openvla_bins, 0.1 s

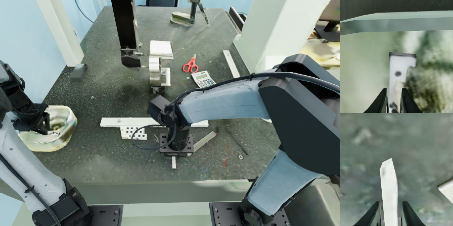R 13 147 588, -8 66 75, 100 3 7, 21. L -450 64 618, -1 66 75, 3 -75 66, 15. Camera 559, 2 -65 -76

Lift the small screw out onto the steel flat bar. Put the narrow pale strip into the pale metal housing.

128 128 128 128 128 128 52 128 128 128 128 128 128 38
